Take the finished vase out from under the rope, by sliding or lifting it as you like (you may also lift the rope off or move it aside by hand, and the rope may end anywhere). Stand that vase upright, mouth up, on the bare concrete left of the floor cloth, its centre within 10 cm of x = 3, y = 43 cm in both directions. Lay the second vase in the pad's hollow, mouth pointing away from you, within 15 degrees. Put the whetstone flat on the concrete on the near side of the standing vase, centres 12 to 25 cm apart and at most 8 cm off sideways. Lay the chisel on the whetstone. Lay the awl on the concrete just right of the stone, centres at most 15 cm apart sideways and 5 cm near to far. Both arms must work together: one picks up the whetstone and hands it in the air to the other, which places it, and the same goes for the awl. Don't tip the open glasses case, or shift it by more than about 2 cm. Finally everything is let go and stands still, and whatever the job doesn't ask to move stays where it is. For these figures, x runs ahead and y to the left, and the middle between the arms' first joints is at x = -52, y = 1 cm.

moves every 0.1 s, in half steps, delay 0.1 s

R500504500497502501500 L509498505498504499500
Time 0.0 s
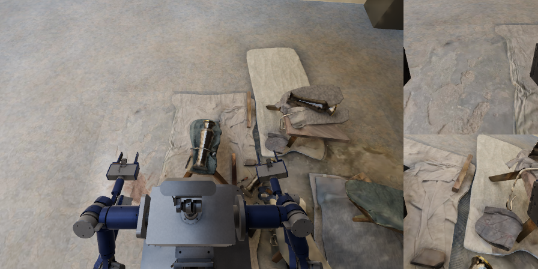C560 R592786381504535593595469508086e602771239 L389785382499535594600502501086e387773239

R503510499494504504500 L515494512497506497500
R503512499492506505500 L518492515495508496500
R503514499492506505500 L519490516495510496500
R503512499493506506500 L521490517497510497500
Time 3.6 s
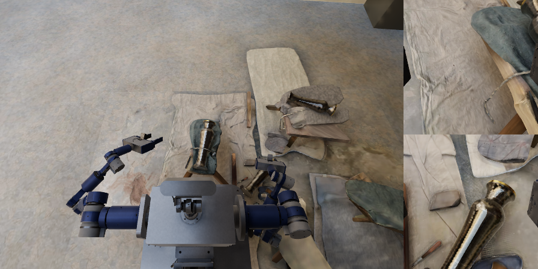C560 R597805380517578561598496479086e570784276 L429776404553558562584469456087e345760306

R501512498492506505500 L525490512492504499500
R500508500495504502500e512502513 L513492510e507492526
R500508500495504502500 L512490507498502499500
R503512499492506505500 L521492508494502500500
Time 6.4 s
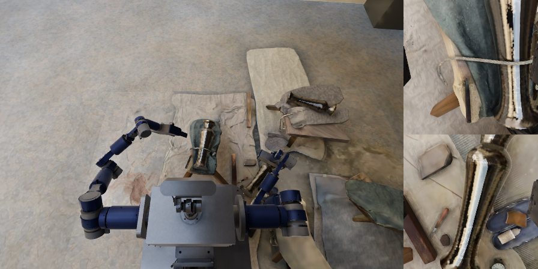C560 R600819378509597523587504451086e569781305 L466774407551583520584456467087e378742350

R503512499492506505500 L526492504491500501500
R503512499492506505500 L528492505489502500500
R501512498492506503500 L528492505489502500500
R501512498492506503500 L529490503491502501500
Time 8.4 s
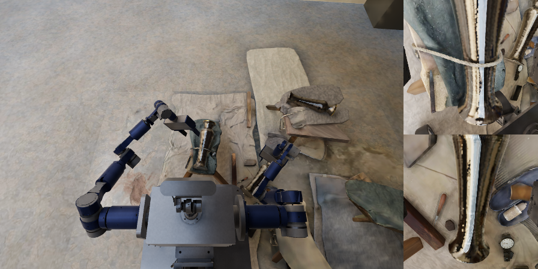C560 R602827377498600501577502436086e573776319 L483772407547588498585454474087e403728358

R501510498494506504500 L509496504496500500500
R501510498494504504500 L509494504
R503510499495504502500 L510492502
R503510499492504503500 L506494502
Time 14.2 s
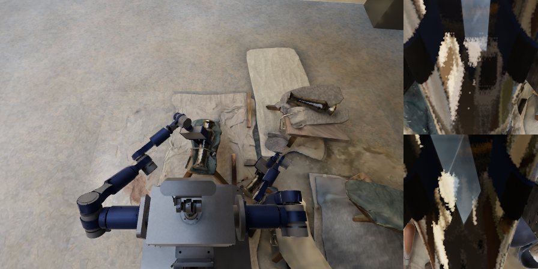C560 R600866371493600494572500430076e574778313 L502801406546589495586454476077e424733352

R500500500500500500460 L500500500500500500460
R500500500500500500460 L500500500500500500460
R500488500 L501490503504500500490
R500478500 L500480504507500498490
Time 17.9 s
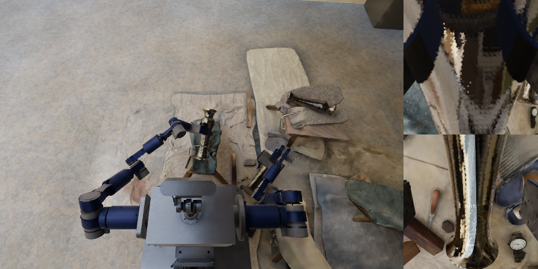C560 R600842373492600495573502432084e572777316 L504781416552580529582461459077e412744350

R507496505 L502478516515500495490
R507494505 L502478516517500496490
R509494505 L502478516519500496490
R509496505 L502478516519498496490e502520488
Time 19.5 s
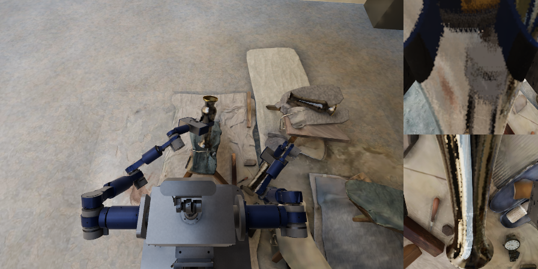C560 R605838376493600493573501431086e577775321 L507766428559554560579475444077e410757342

L501492509507500498490e512514485
L502492507507500498490
L502492505507500498490
R502498501 L502492505507500498490
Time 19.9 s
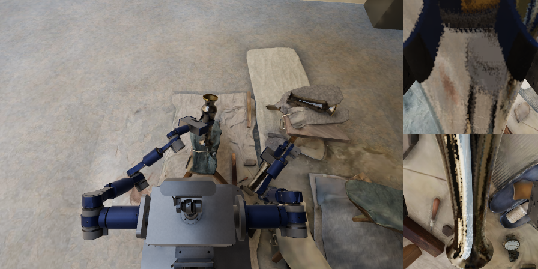C560 R605838377493600493572501431086e577775321 L507765429560550563579477443077e411759340

L502492507509500499490
L502492507509500499490
R502500501 L502492505507500498490
L500494504507500498490
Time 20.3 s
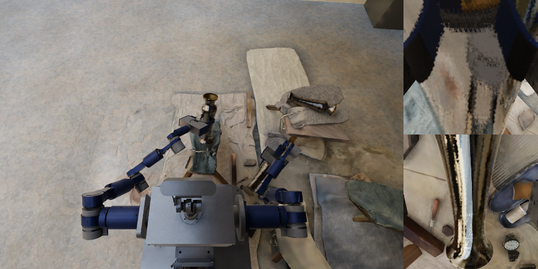C560 R605838377493600493572501431086e577775321 L507763430560546565579480441077e410760339

L500494506507500498490
L502494507507500498490
L502492505507500498490e511510489
L501494503e511508489
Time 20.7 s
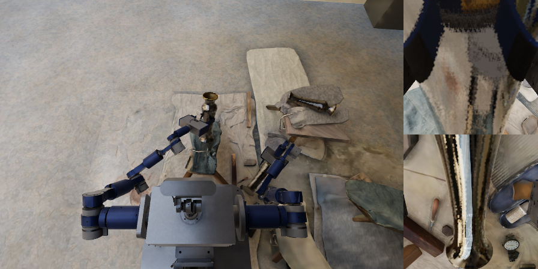C560 R605838377493600493572501431086e577774321 L507762432561542568578482441077e410761338

L502496501
hold
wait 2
R501512498
R499524497
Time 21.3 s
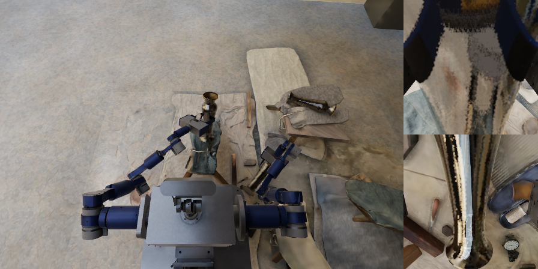C560 R606839377493600494572501431086e577775321 L508762432561541568578482441077e412762337

R497528497
R497516497
R496514499
R498524499
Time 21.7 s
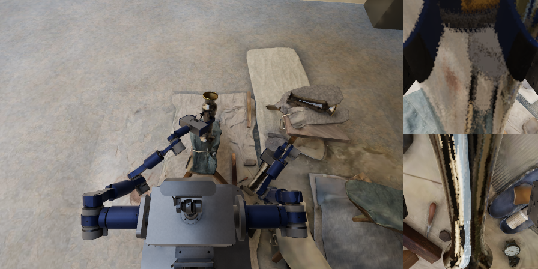C560 R606843377493600494573500431086e577775320 L508762432561541568578482440077e412762337

R497528497
R497528497
R497528497
R497526497
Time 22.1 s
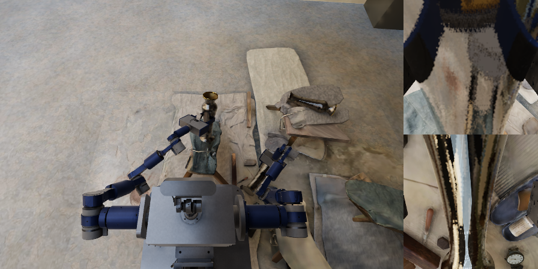C560 R605849376493600493573500431086e577776319 L508762432561541568578482440077e412762337

R497522497
R496522499
R496524499
R499524497
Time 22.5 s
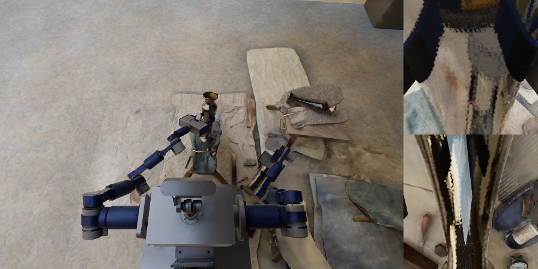C560 R605854376493600493573500431086e577776318 L508762432561541568578482440077e412762337

R499522497
R499518497
R498516499
R498516499
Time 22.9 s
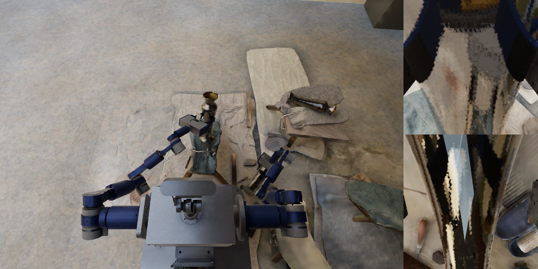C560 R604858375493600493573501431086e577776318 L508762432561541568578482440077e412762337

R498514499
R498512499
R498510499
R501510498
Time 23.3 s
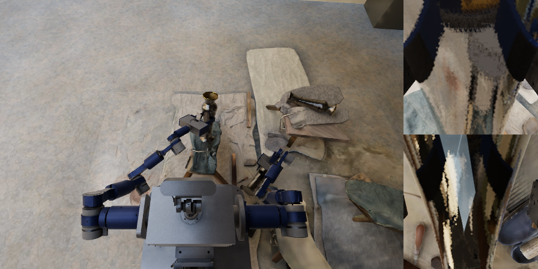C560 R604861375493600493573501431086e577777317 L508762432561541568578482440077e412762337

R501506498
R498504499
R498506499
R498508499
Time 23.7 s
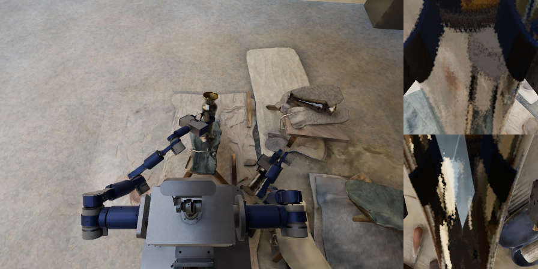C560 R604862375493600493573501431086e577777317 L508762432561541568578482440077e412762337

R498510499
R500510500
R500508500
R500508500
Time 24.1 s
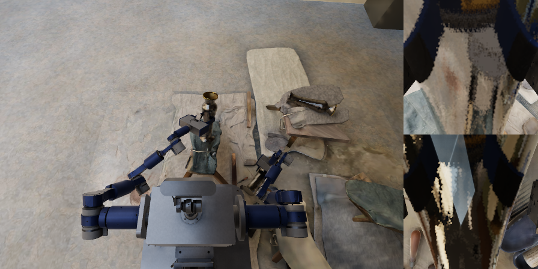C560 R604864375493600493573501431086e577777317 L508762432561541568578482440077e412762337

R498508499
R498508499
R498508499
R500504500
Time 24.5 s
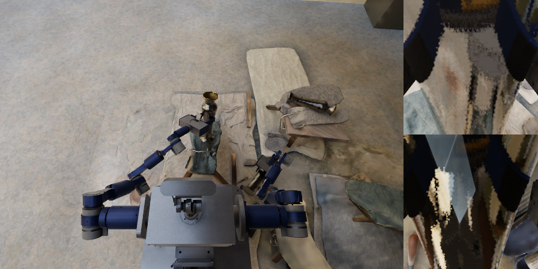C560 R604866375493600493572501431086e577777317 L508762432561541568578482440077e412762337

hold
hold
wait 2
R500500500501500498460
R498500499501500498460
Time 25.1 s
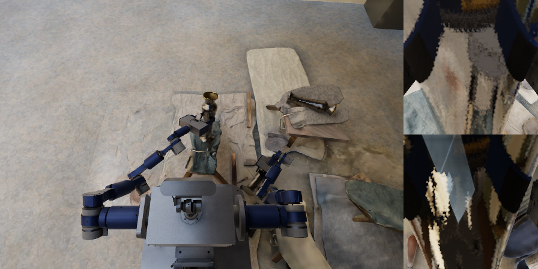C560 R603866375493600494572501431076e577777317 L508762432561541568578482440077e412762337

R501502498500500500460
R500502500500500500460
R500500500500500500460
R500488500
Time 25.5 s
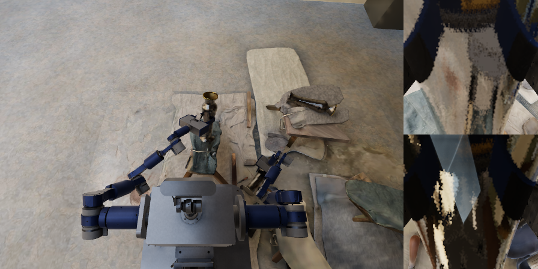C560 R603866375493600494572501431076e577777317 L508762432561541568578482440077e412762337

R500476500
R499474497
R499472504
R497472501
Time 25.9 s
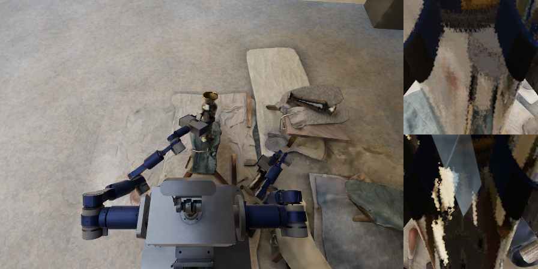C560 R604861374493600493572500431076e577777316 L508762432561541568578482440077e412762337

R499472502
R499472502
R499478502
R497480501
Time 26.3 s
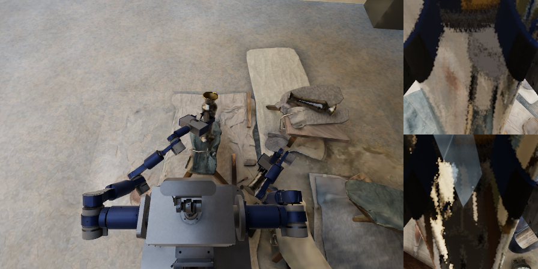C560 R604856374493600493572500431076e576777316 L508762432561541568578482440077e412762337

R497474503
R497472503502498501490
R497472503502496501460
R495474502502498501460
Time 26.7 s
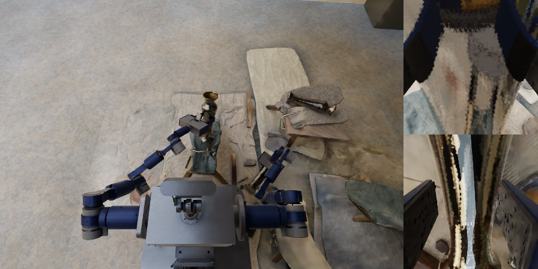C560 R603850374493600494573501432028e575777317 L508762432561541568578482440077e412762337

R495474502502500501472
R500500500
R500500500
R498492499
